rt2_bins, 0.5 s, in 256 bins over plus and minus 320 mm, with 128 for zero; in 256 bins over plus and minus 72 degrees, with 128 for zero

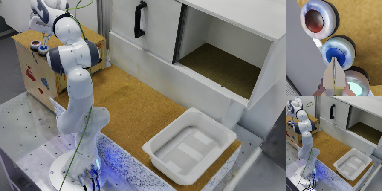R 159 521 273, -34 12 -93, 81 -47 -36, 0. Camera -621 -871 1247, 58 48 -66, 67 -74 5

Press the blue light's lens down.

0 128 128 125 128 128 128 255
